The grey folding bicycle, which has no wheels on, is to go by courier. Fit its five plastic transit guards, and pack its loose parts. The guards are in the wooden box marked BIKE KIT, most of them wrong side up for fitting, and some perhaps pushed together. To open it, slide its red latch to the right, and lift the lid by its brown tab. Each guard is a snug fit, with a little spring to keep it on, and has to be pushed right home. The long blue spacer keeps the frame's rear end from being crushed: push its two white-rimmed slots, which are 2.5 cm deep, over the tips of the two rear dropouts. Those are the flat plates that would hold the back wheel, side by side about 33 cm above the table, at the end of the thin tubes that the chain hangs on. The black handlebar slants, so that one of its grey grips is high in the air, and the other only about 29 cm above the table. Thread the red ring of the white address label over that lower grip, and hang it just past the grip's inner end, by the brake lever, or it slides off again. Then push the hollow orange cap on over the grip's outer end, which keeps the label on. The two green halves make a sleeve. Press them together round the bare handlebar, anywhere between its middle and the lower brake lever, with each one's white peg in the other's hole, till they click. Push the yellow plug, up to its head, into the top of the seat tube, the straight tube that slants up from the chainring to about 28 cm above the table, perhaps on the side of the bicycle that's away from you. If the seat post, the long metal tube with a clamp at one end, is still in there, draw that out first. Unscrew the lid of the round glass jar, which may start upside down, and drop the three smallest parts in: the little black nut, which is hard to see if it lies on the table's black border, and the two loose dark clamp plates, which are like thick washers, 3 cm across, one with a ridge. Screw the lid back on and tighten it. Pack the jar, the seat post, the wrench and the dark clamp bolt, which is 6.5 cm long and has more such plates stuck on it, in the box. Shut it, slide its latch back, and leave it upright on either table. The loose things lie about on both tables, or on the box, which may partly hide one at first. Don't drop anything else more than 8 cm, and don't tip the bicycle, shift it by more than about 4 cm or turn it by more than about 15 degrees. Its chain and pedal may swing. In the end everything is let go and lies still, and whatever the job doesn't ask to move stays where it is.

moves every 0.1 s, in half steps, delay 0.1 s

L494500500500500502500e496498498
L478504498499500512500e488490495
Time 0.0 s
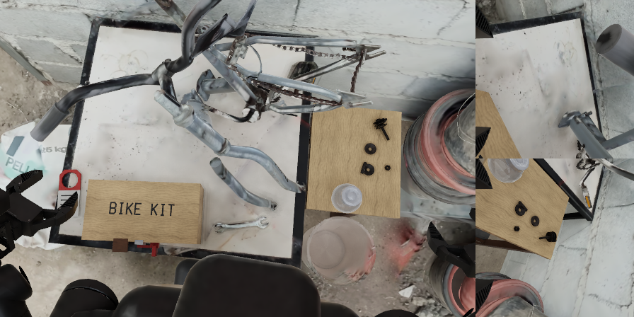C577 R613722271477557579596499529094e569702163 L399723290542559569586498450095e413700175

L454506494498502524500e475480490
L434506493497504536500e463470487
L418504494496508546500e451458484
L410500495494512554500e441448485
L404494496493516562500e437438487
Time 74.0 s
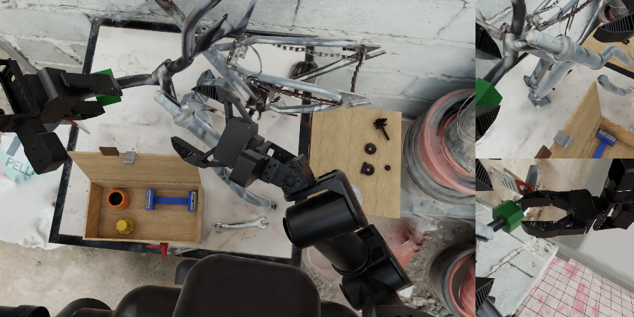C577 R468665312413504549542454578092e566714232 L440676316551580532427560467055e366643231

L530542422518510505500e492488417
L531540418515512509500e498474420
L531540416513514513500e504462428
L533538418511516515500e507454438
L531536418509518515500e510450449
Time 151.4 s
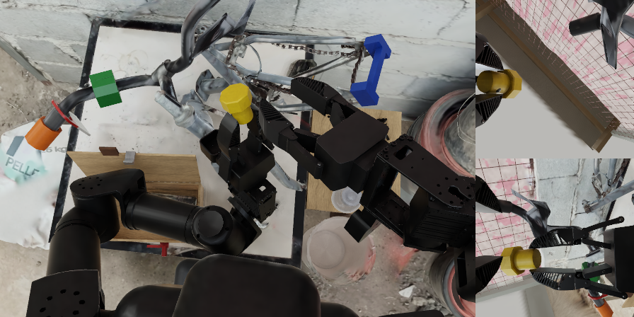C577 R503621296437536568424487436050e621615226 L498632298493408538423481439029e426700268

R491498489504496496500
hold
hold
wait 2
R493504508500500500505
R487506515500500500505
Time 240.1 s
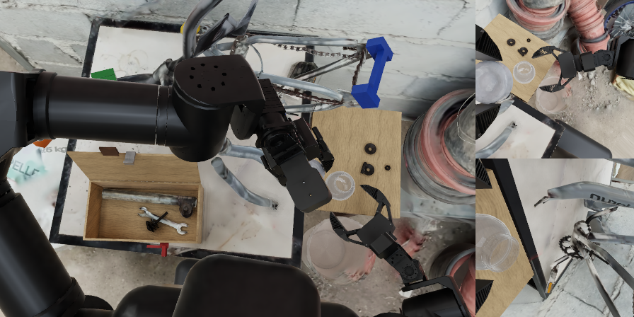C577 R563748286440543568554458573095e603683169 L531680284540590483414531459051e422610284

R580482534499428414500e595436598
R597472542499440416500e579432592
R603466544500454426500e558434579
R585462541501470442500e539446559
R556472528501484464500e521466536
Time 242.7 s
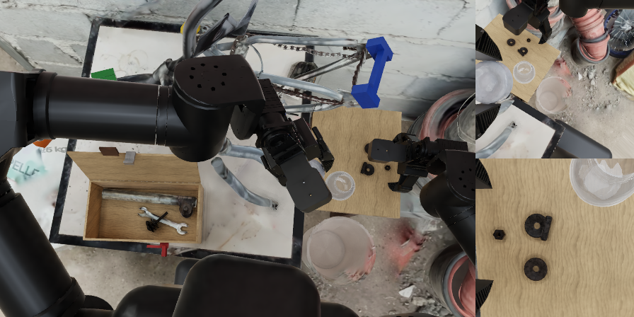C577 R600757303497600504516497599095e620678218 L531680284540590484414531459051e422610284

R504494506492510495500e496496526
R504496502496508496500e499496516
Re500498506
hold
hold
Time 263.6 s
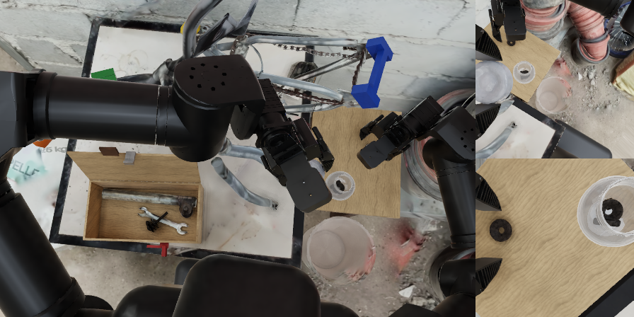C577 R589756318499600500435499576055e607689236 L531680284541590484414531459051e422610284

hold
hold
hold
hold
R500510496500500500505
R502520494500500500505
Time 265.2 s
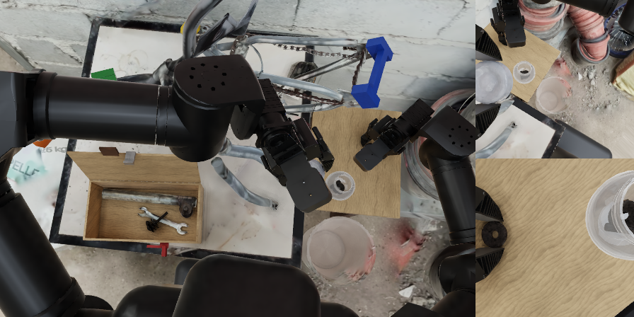C577 R589763317499600500435500576031e606688238 L531680284541590484414531459051e422610284

R500502498500500500470
R500502498500500500470
R500492498
R500482500
R500474502
R502470504
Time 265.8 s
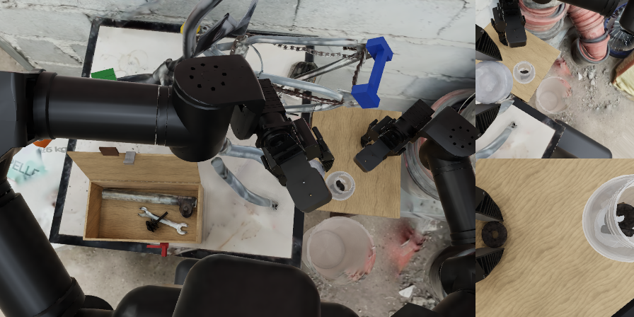C577 R589761316499600499434500575031e607687237 L531680284541590484414531459051e422610284

R502470504
R502470504
R502470504e516478501
R502468506e518474503
R504480504
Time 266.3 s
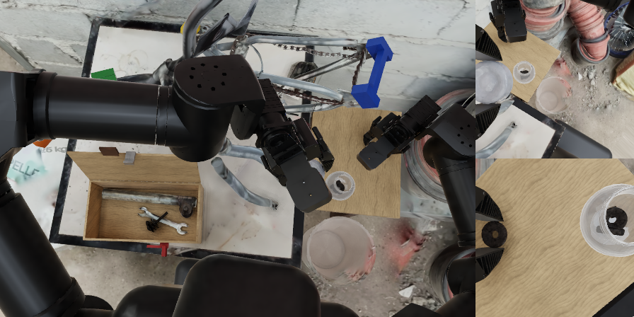C577 R589755317499600499435500576031e609685237 L531680284541590484414531459051e422610284

R500492502
R502496502
R502494502
R502496502
R502496502
R500496502
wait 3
R496496498500502502490e502500496
R485490491501510510490e509498485
R470484478500518522490e517498467
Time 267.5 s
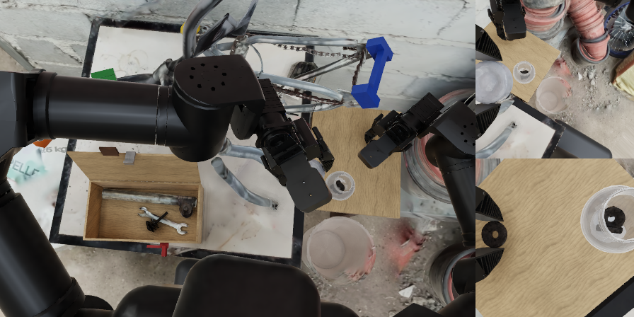C577 R588752316496600500437497578031e611683235 L531680284541590484414531459051e422610284

R459478465498526530490e524494456
R453468456494530532490e528488448
R448462446489530533490e528484444
R445460439485530533490e529478442
R447462432482528529490e526474446
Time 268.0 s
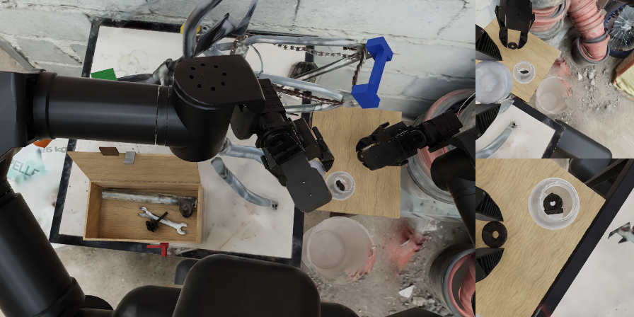C577 R575743305465594498464489593031e618679223 L531680284541590484414531459051e422610284

R449464430480524523490e524472452
R455470434478520518490e519472461
R464480445483514513490e514478473
R481490466489506507490e507486483
R491496485e502494494
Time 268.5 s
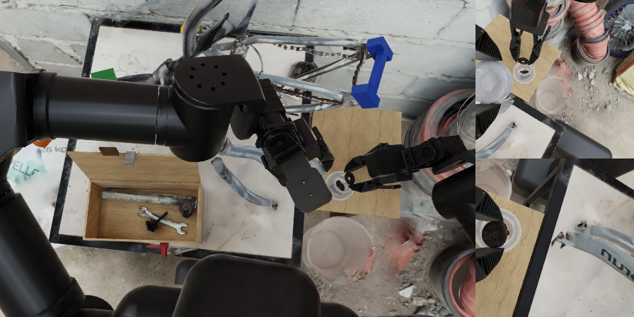C577 R565736290450586490480500598031e622674215 L531680284541590484414531459051e422610284

hold
hold
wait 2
R500510498
R500518498
R500522500
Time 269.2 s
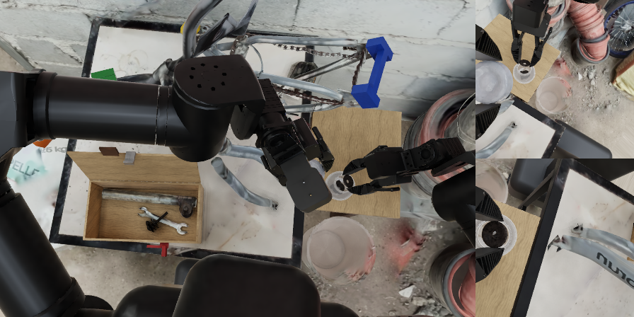C577 R565737290450586490480500598031e622674214 L531680284541590484414531459051e422610284

R500522500
R500522500
R500520500
R500514500
R500506500500500500514
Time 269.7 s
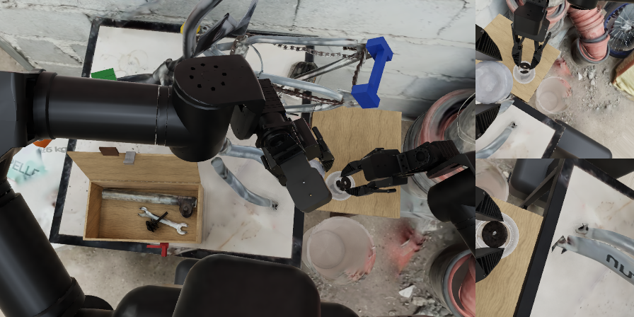C577 R565742290450586490480500598031e621676214 L531680284541590484414531459051e422610284

R500502502500500500512
R500502502500500500510
hold
hold
hold
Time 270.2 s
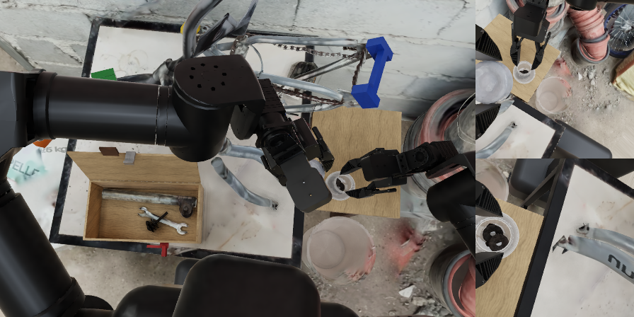C577 R565742290450586490481501598042e621676214 L531680284541590484414531459051e422610284

R500490500
R500480500
R500474502502500500509
R500474502502500500509
R500474500500500500511
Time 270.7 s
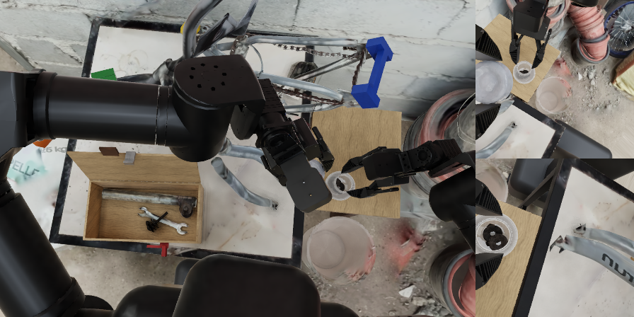C577 R565738290450586490480500598048e622674214 L531680284541590484414531459051e422610284

R500476500500500500507
R500484502
R500494500
hold
hold
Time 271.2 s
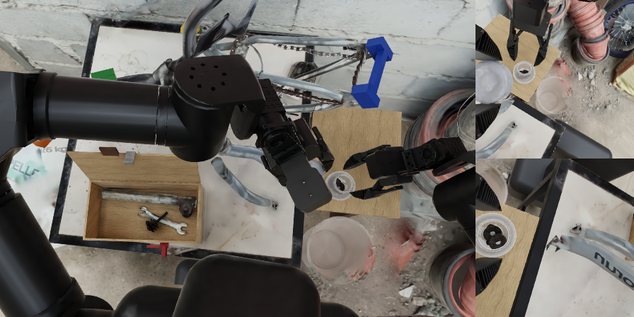C577 R565735290450586490480500598055e622673213 L531680284541590484414531459051e422610284

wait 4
R496502502502500502500e500502498
R484506501505500508500e497510492
R466512501511500517500e491522481
R454516500514502527500e488530471
R450514498517506535500e483534457
R452508496521512538500e480536444
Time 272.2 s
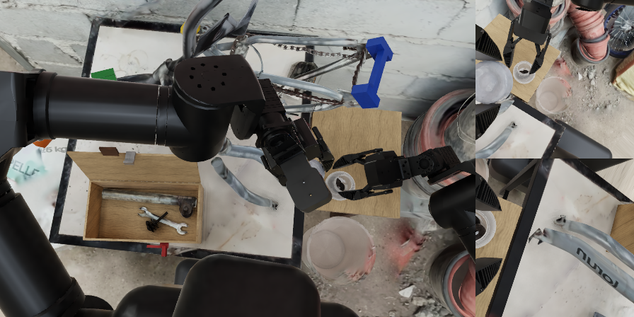C577 R555737291434575501483484597055e620678207 L531680284541590484414531459051e422610284

R460500493523518542500e477534432
R477490490523524544500e474528422
R499484486523530542500e473520416
R520476481523536538500e473508412
R540472477519538534500e473498412
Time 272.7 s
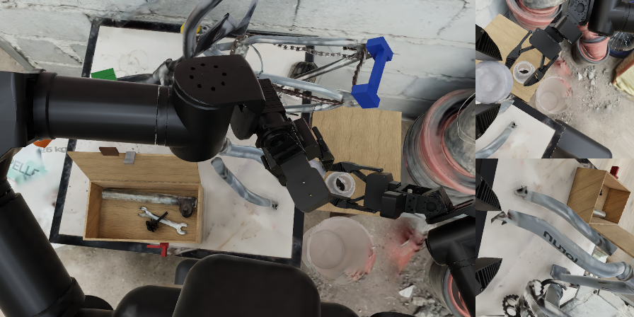C577 R550731289415541534517461590055e614684189 L531680284541590484414531459051e422610284

R554470472518536527500e472492420
R562472473516534521500e476486428
R560476473513530517500e481482440
R550482476509524511500e486484455
R531490482504514506500e490488473
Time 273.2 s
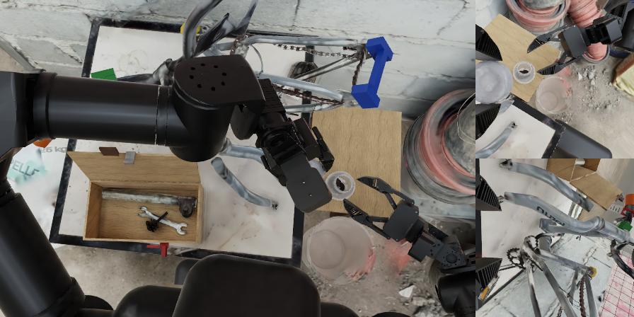C577 R563723283423518561549455575055e609681173 L531680284541590484414531459051e422610284

R513498491e497496490
R504500498
hold
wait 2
R504512504498510506500e487508491
R507542511488536519500e455526464
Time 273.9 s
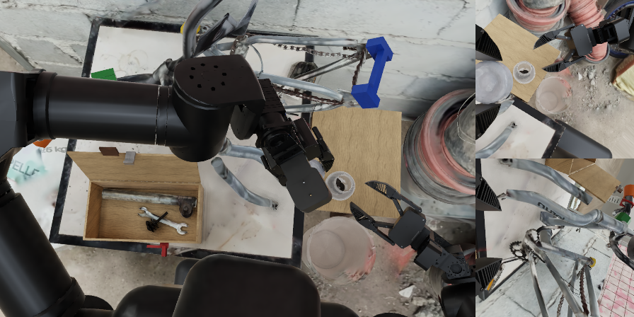C577 R566723283426516565554456572055e603682167 L531680284541590484414531459051e422610284

R509584509475564534500e413540437
R502612494466578544500e380544424
R494622479462580543500e367536431
R484606471467566534500e380522448
R482566476478540520500e420512470
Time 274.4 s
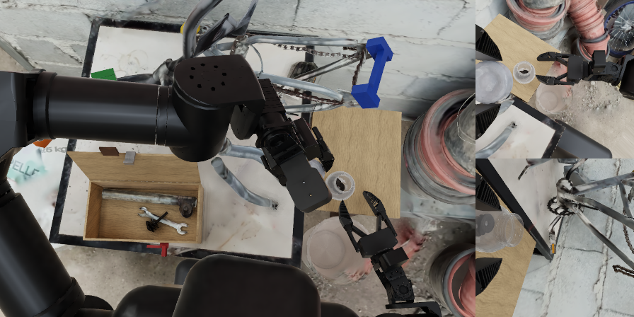C577 R568751281476523594596496526055e582689155 L531680284541590484414531459051e422610284

R489522491491516509500e467504489
R496500500
hold
hold
hold
R498502506500500500518
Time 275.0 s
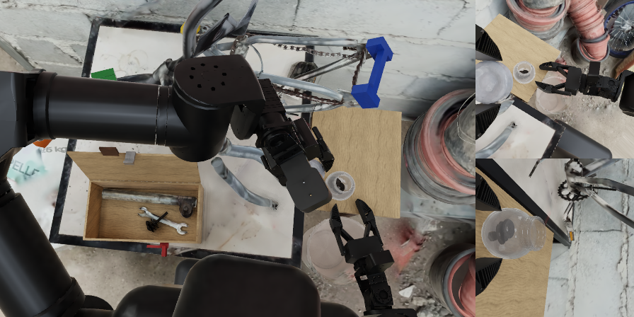C577 R567754279481526595598501519055e575691152 L531680284541590484414531459051e422610284

R495502510500500500518
R495502514502500500527
R495502514502500500519e517506513
R495504518500500500520e521506516
R492504519500498500513
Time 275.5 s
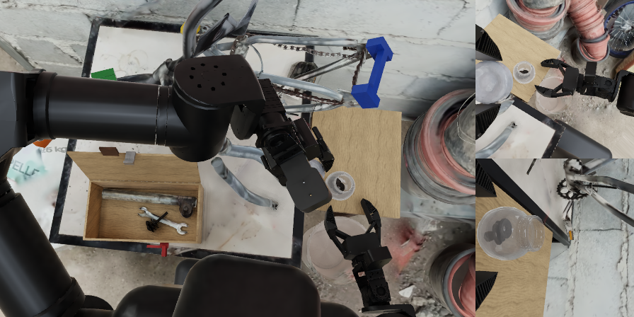C577 R566754282482525595598501519087e576692154 L531680284541590484414531459051e422610284

R494506524500498500507
R496508526
R494506526
R494506526
R494508526
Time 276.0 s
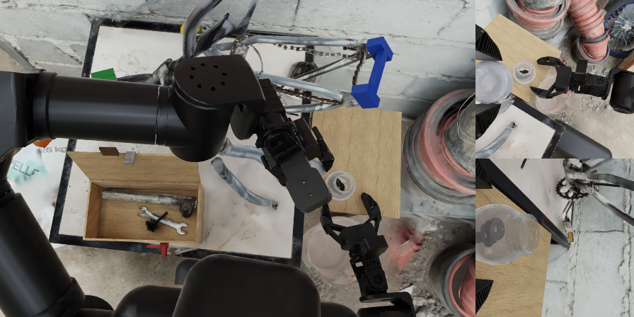C577 R565756289481525595598501520095e577696158 L531680284541590484414531459051e422610284

R494508526
R494508526
R494508526e510514521
R494506526e510512521
R494506524
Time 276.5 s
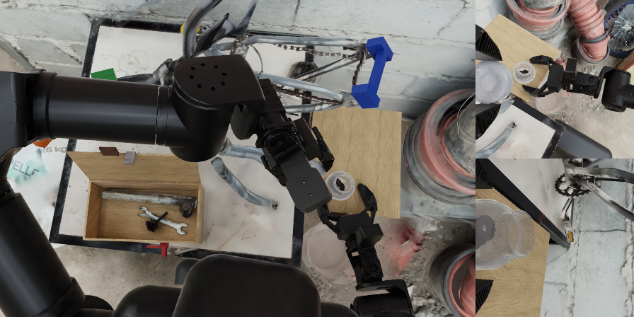C577 R563757295481525595598501519095e577699163 L531680284541590484414531459051e422610284

R497504516
R500504506500500500460
R500504500500500500460
R500502500500500500460
R498500502500500500460
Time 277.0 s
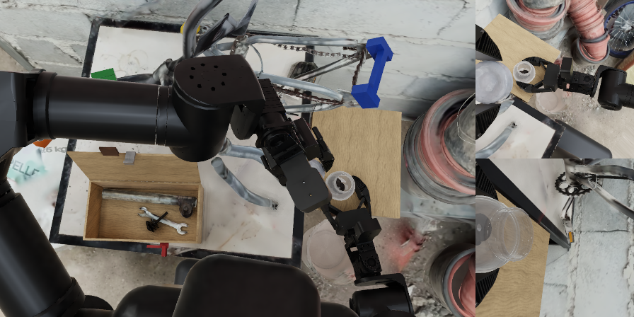C577 R563758297481526595598501520075e578701165 L531680284541590484414531459051e422610284

R498498502500500500460
R500500502500500500460
R500490500
R500478500
R500472500
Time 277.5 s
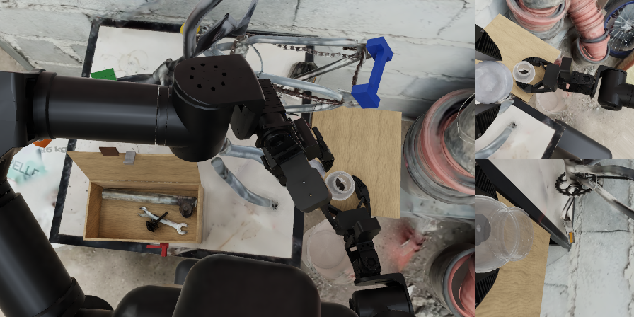C577 R563757297481526595598501520075e578700164 L531680284541590484414531459051e422610284

R502470502
R502470502
R502470502
R500470500
R500470500
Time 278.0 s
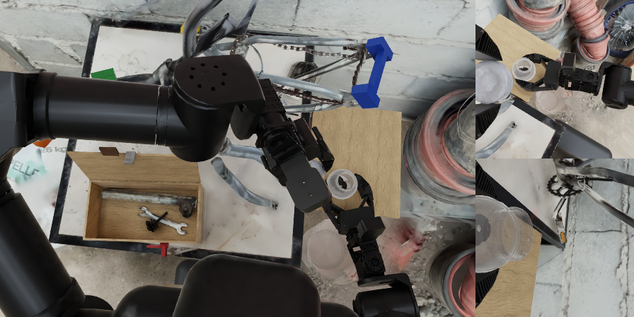C577 R563751297481526595598501520075e580698162 L531680284541590484414531459051e422610284

R502480500
R502490502
hold
hold
hold
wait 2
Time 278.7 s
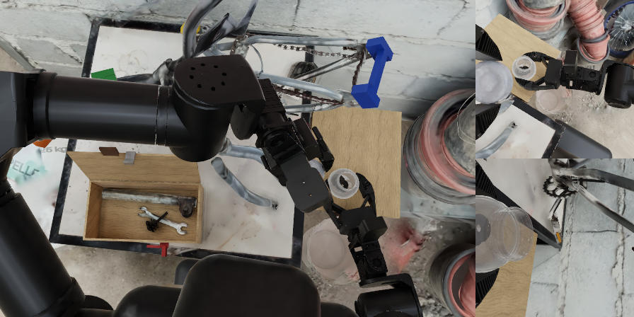C577 R563749297481526595598501520075e581697161 L531680284541590484414531459051e422610284

hold
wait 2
R498500504498496500490e508500505
R491500511494484506490e529500516
R480494523489470511490e553496534
R472480526485458513490e574492552
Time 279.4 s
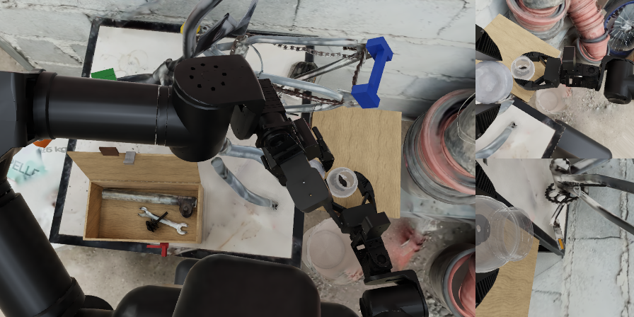C577 R560749298469530590595507531075e587696166 L531680284541590484414531459051e422610284

R462464519481450517490e585482563
R457446507480446519490e587474569
R454434492480446519490e581468569
R459432481481452517490e567464561
R470440478485462511490e550468548
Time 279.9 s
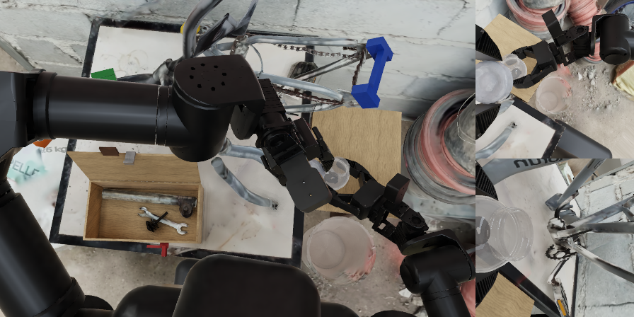C577 R548736297426535558567533566075e605690179 L531680284541590484414531459051e422610284

R483460485492476505490e530480530
R494482496498490502490e511492513
hold
hold
hold
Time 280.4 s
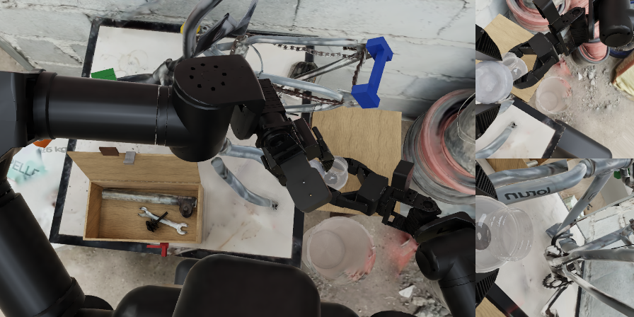C577 R546731295420535548559537572075e612687186 L531680284541590484414531459051e422610284

hold
R490496495500494502490e502502506
R463484485502478502490e506502523
R438470471506458498490e514502545
R425458456508444497490e519498562
R430456440507436492490e522492572
R449464430505434488490e522484574
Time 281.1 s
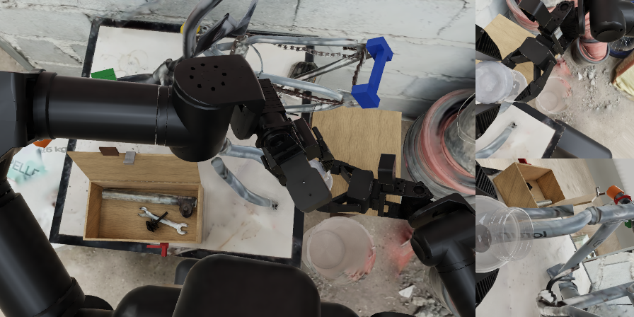C577 R532724285408536513526533591076e615686196 L531680284541590484414531459051e422610284

R473470430501438486490e523478570
R495480437499446484490e519474560
R508486452499460486490e514476545
R508492473499476490490e508484527
R503496490498492496490e503494510
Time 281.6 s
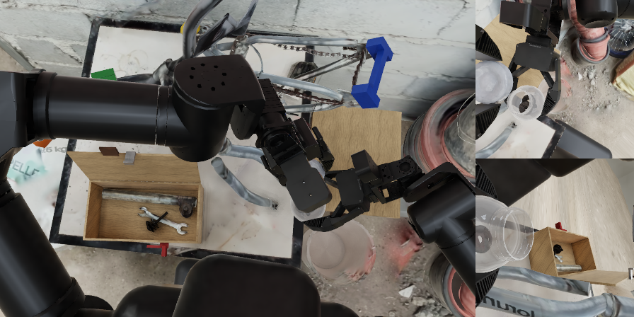C577 R530719270415546474490533594076e619681209 L531680284541590484414531459051e422610284

hold
hold
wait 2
L501540486491498507490e517514511
L497612458474492524490e552544532
L492632443470490528490e559556537
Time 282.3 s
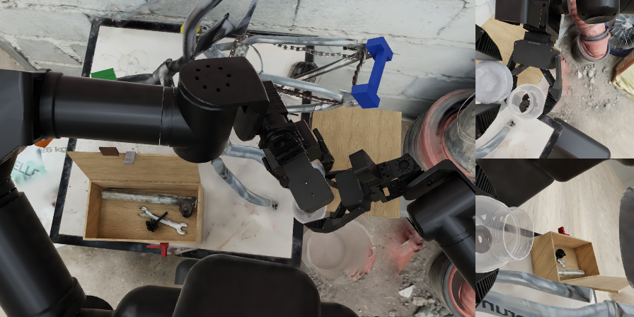C577 R530719270415546474489534594076e619680210 L531690281535591478414522454051e425612285

L495574465483496515490e531534518
L499516492
hold
hold
hold
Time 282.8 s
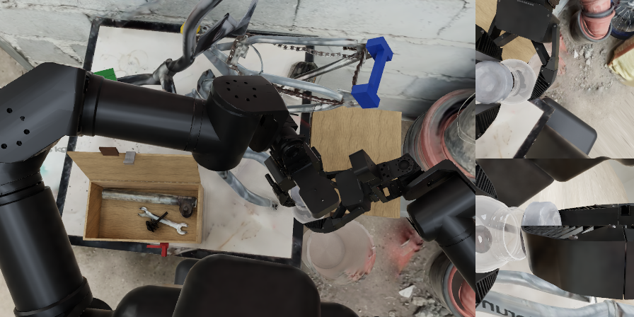C577 R530719270415546474489534594076e619680210 L531699276529591472414513451051e431618289

L502508498
L504514498
L504516496
L504512498500500502490
L504512498
L504512498
L502512498
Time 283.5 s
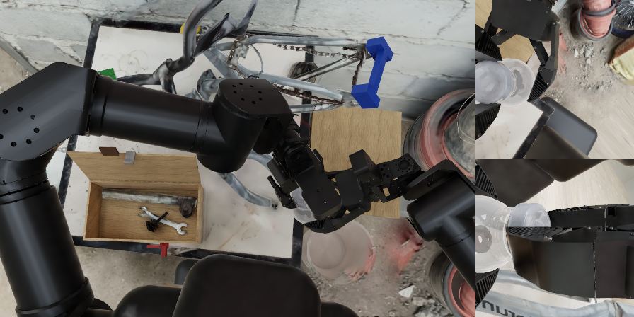C577 R530719270415546474489534594076e619680210 L532702275528592471413512451051e433619289

L502508498e502518506
L502508498e502520506
L504508496
L502506498
L502504498
